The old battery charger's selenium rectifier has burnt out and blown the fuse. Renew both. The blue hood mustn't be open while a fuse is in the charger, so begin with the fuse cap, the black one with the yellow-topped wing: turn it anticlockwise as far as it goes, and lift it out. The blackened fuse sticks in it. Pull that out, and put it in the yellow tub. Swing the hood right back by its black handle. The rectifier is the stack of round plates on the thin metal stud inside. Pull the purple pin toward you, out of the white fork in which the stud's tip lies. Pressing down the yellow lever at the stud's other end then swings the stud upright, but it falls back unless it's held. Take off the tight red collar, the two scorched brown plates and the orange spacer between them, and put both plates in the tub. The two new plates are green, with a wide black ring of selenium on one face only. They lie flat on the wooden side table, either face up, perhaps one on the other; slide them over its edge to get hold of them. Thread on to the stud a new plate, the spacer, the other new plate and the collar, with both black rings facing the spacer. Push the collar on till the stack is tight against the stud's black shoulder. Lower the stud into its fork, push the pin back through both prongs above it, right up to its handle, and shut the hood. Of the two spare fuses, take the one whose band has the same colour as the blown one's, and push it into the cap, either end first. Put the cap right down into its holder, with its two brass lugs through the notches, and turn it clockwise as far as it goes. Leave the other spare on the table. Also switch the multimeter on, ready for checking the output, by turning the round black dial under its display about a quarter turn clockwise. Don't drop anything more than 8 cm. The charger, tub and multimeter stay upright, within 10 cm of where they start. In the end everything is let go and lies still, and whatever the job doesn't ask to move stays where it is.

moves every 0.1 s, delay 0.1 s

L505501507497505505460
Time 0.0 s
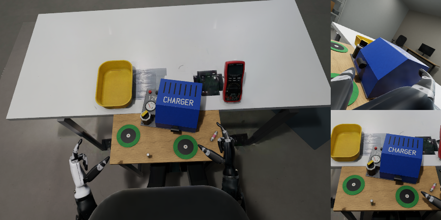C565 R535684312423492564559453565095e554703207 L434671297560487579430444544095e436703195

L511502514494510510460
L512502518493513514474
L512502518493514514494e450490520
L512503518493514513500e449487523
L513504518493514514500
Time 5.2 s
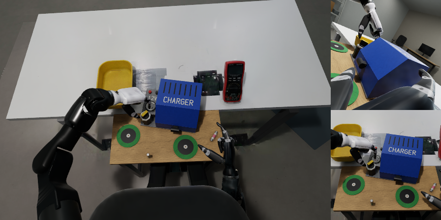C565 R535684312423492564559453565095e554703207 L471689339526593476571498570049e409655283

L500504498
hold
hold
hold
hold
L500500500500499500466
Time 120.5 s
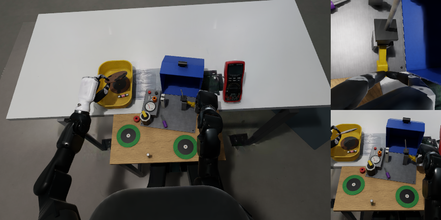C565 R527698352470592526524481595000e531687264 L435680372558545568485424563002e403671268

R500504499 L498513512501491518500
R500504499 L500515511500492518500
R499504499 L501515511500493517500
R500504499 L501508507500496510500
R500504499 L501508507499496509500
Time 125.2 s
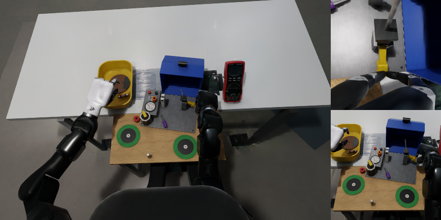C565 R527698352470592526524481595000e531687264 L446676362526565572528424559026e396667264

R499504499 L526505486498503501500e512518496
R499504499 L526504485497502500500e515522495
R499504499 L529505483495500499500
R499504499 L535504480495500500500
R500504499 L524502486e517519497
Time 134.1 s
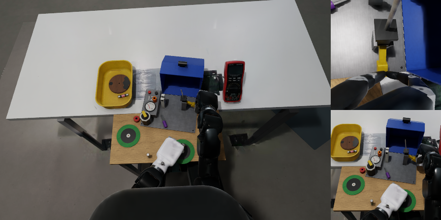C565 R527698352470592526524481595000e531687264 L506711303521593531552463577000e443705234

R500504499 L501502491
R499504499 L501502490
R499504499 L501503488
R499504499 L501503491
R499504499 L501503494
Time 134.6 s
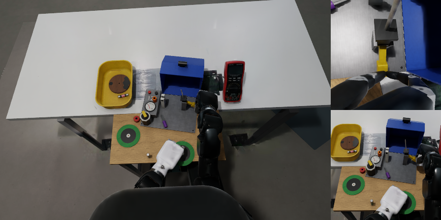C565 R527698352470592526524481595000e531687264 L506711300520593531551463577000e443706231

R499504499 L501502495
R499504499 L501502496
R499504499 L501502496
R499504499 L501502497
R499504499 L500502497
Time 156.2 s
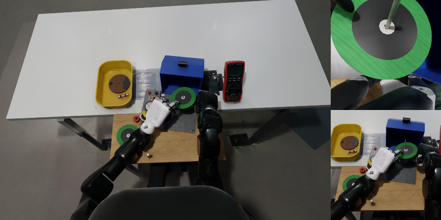C565 R527698352470592525524481595000e531687264 L507684344576528559513405529015e432689266

R499504499 L474504489490498503500
R499504499 L475506497483497504500
R499504499 L478500505482497505500
R499504499 L479496511483497505500
R499504499 L479496515483497506500
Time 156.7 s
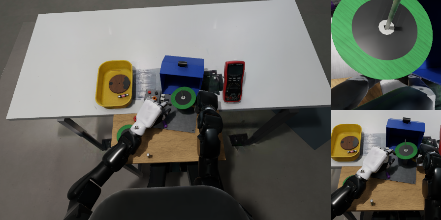C565 R527698352470592525524481595000e531687264 L497685343572545552517415550016e422688262

R499504499 L480494517484498506500
R499504499 L480493517483498506500
R499504499 L480494517483498506500
R499504499 L481493517484499505500
R500504499 L481495517483499504500
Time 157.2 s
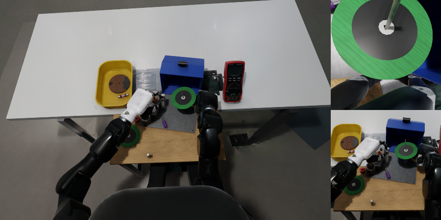C565 R527698352470592525524481595000e531687264 L488684350566566537522437574016e416680269

R499504499 L483498516482498504500
R499504499 L485500514482498503500
R500504499 L491502511482499501500e507487515
R499504499 L493504510482499500500e511489515
R500504499 L496506508481499499500
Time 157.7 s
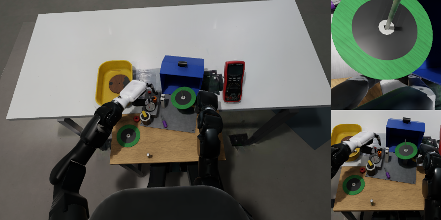C565 R527698352470592525524481595000e531687264 L481684356562577515523465591016e415671277

R500504499 L500507505481499498500
R499504499 L500508505481499498500
R500504499 L500509504482499497500
R499504499 L501505503489499498500
R499504499 L501505502495500499500
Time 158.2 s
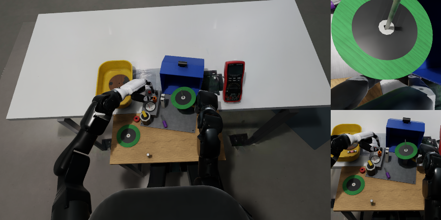C565 R527698352470592525524481595000e531687264 L480688357564576492521493598016e419666283

R500504499 L502506501497500499500
R499504499 L502509500497500500500
R499504499 L502509500497500500500
R500504499 L502508500
R499504499 L502505499
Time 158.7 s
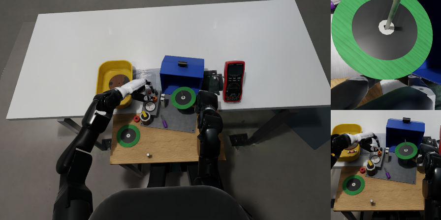C565 R527698352470592525524481595000e531687264 L480691359565575489519498598016e421665284

R499504499 L502502498
R499504499 L502502498
R500504499 L501502499
R499504499 L501502499
R500504499 L502501499
R499504499
R500504499
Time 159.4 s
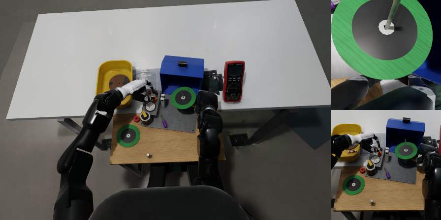C565 R527698352470592525524481595000e531687264 L480692359565575488520498598016e422665284

R499504499
R500504499
R499504499
R499504499
R499504499
R499504499 L500500500499500500517
R499504499 L500500500499500500517
R499504499 L500499500500500500511
R500504499 L500499500500500500505
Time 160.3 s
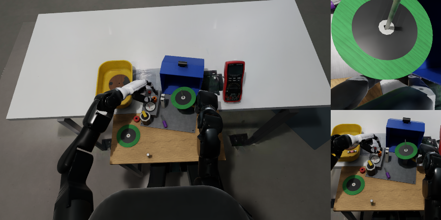C565 R527698352470592525524481595000e531687264 L480692358565575488520499598029e422665284

R499504499
R499504499
R499504499
R499504499 L499505500
R500504499 L499510500
R499504499 L499512500
R499504499 L500510500
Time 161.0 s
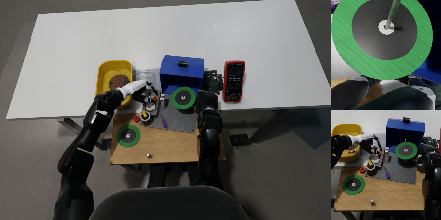C565 R527698352470592525524481595000e531687264 L480693358565575487520499598029e422665284

R500504499 L499510500
R499504499 L499510500
R500504499 L499511500
R499504499 L499511499
R500504499 L499510499
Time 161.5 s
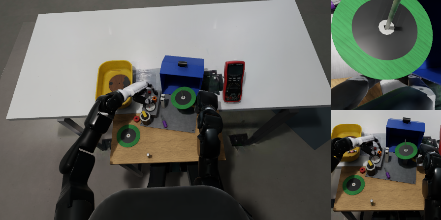C565 R527698352470592525524481595000e531687264 L481696358565574487520499598029e423667284

R499504499 L499507500
R500504499 L499505500
R499504499 L499503500
R499504499 L499503500
R500504499 L499503501
R499504499 L499503501
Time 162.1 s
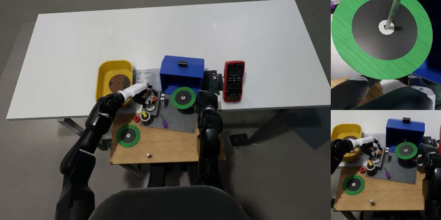C565 R527698352470592525524481595000e531687264 L480698358565575487520499598029e423667283

R499504499 L500502500
R499504499
R499504499
R499504499
R499504499
R499504499
R499504499
R499504499 L500500500500500499473
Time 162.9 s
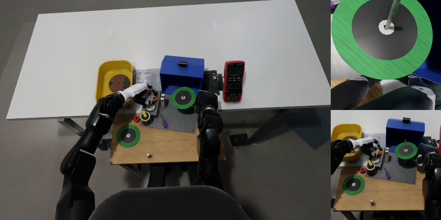C565 R527698352470592525524481595000e531687264 L480699358565575487520499598030e423668283

R499504499 L500500500500500499473
R499504499 L500500500500500500490
R499504499 L500500500500500500493
R500504499 L500500500500500500493
R500504499 L500500500500500500493
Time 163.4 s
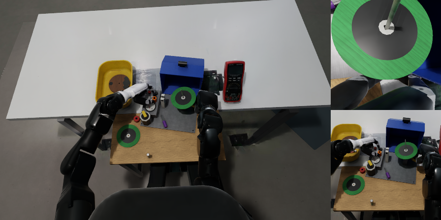C565 R527698352470592525524481595000e531687264 L481699358565575487520499598017e423668283

R500504499
R500504499
R499504499 L499492500
R500504499 L499483501
R500504499 L501469493501500499490
R499504499 L501456487502499497490
R500504499 L509454480504499495490
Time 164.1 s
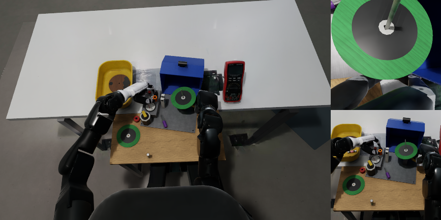C565 R527698352470592525524481595000e531687264 L482692356566574488520499598017e423667283

R499504499 L515460476504498495490
R500504499 L527465484503500495490
R499504499 L536466495502501495490e550520505
R500504499 L540461501499501493490
R500504499 L542455498497503491490
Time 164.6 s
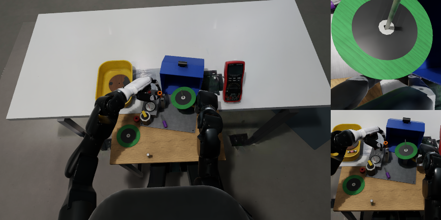C565 R527698352470592525524481595000e531687264 L490674351570571493516493598017e428670282

R499504499 L540455497497501492490
R500504499 L541457495497500493490
R499504499 L533475494497501493490
R500504499 L520490497499502496490
R500504499 L505501502
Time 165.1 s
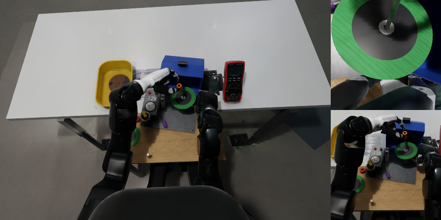C565 R527698352470592525524481595000e531687264 L508659350577563489517497599017e456671286

R499504499 L502505504e511502497
R500504499 L502505504500499499490e512502497
R499504499 L505504501
R499504499 L503503499
R500504499
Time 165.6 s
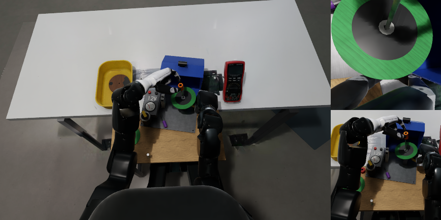C565 R527698352470592525524481595000e531687264 L509661351578562489516498599017e460671285

R499504499
R500504499
R500504499
R500504499
R500504499
R499504499
R500504499
R499504499
R499504499
R499504499
R499504499
R499504499 L499504501
R499504499 L497508502
R500504499 L498507501
R499504499 L499506501
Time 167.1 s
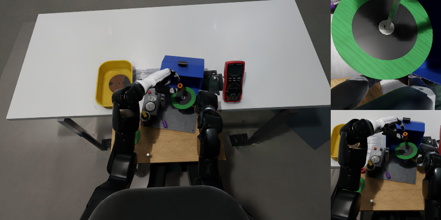C565 R527698352470592525524481595000e531687264 L508663352578562490515497599017e460672285

R500504499 L500504501
R499504499 L500505502
R500504499 L500505502
R499504499 L500505502
R499504499 L500505502
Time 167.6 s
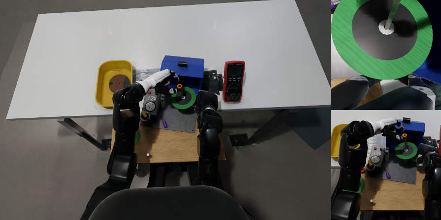C565 R527698352470592525524481595000e531687264 L508665353577562490515497599017e460673284

R500504499 L501505501
R499504499 L501505499e506502498
R500504499 L502505498e506502497
R499504499 L502505497
R500504499 L501505498
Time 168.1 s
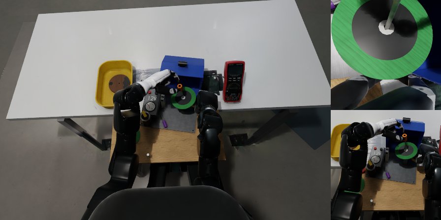C565 R527698352470592525524481595000e531687264 L508666353578562491515496599017e461673283

R500504499 L500503499
R500504499
R499504499
R499504499
R499504499
R499504499
R499504499
R499504499
R499504499
R499504499
R499504499
R499504499
R499504499 L502509500
R499504499 L503518500
R499504499 L502516500
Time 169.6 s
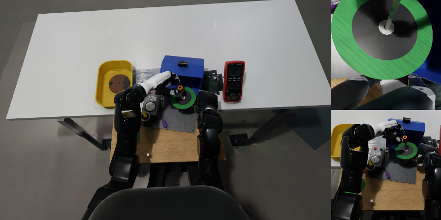C565 R527698352470592525524481595000e531687264 L509669353578562489516497599017e461674283

R499504499 L502515499
R499504499 L502514499
R499504499 L502516499
R499504499 L501511499
R499504499 L501509500
